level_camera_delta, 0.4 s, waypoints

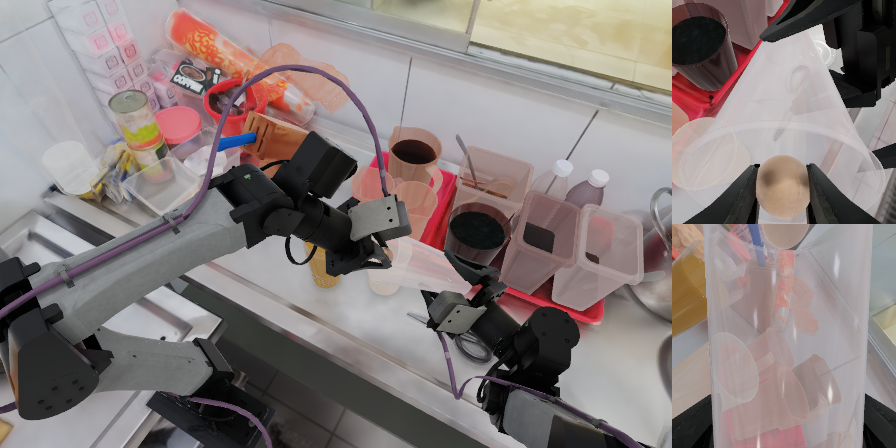R 165 560 331, -59 1 81, 44 -83 33, 68. L 70 512 333, 73 68 4, 5 0 -100, 23. Camera 767, 0 79 61, 100 0 0

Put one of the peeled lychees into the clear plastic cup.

R500500500500500500498 L507509504499500499497
